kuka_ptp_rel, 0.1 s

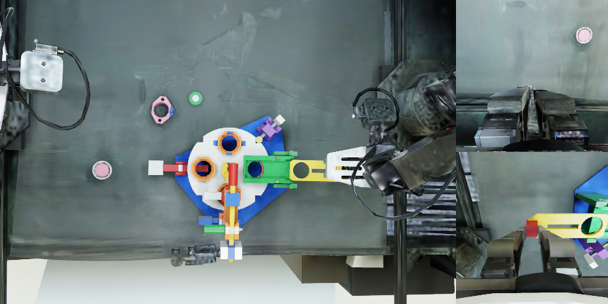R joints 33 -19 41 1 68 125, -135 -273 124, 0 -2 -100, 3 100 -2, 16. L joints -3 -36 32 0 89 -4, -8 289 241, 0 -8 -100, -100 -1 0, 0. Camera -122 0 852, 3 -6 -100, 0 -100 6

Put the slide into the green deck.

R: PTP_REL {A1 0.08, A2 0.36, A3 0.45, A4 0.01, A5 -0.79, A6 0.10}
R: GRIP(0.0)
